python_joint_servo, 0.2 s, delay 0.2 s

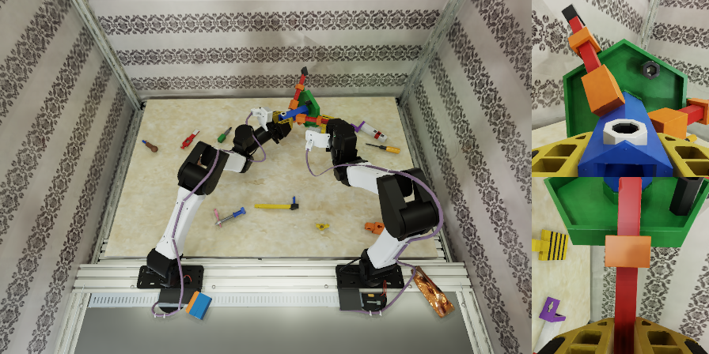R joints 15 96 46 34 17 -89, 469 -224 179, 96 -2 -27, 27 6 96, 12. L joints -26 146 89 71 27 -21, 522 -66 149, 54 -82 19, -83 -49 26, 38. Camera -173 -11 966, 49 2 -87, 0 -100 -2
right.servo_j([0.270, 1.672, 0.804, 0.590, 0.293, -1.558])
right.gripper.move(0.012)
left.servo_j([-0.455, 2.552, 1.546, 1.235, 0.474, -0.371])
left.gripper.move(0.038)

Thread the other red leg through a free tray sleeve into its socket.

right.servo_j([0.298, 1.699, 0.831, 0.575, 0.324, -1.546])
right.gripper.move(0.007)
left.servo_j([-0.457, 2.554, 1.545, 1.242, 0.469, -0.370])
left.gripper.move(0.000)
